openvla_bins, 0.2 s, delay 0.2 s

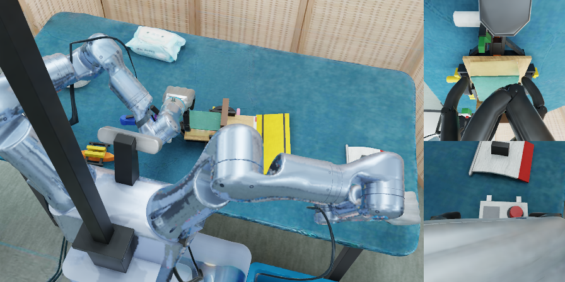R 458 158 1122, -6 -13 99, 100 -5 5, 87, tips -14 77 134, -24 150 144, -25 80 84, -39 82 69, -57 80 62. L -65 -67 1234, 50 55 67, 9 -80 59, 76, tips 34 80 130, 56 142 145, 46 80 85, 53 84 62, 67 80 48. Camera 1058, 1 -59 -80

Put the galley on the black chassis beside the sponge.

131 131 129 131 130 130 230 128 128 128 128 128 128 128 128 128 128 128 128 128 128 128 127 126 125 128 128 128 208 128 128 128 128 128 128 128 128 128 128 128 128 128 128 128
